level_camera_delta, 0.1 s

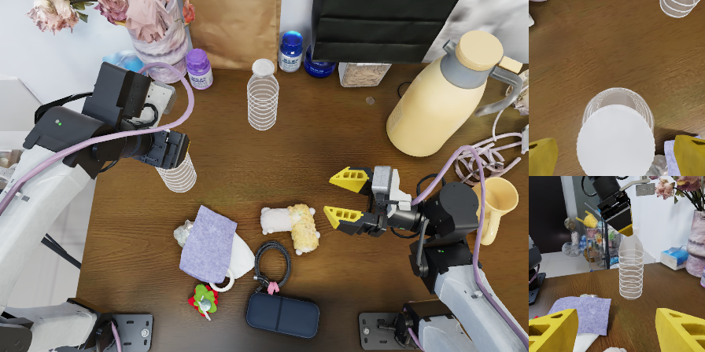R 132 623 217, -97 0 25, 25 2 97, 50. L -181 634 326, 15 88 45, 94 1 -33, 72. Camera 852, 2 93 37, 100 -2 0

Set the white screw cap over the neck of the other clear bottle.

R500500500500500500501 L492471476501500499500
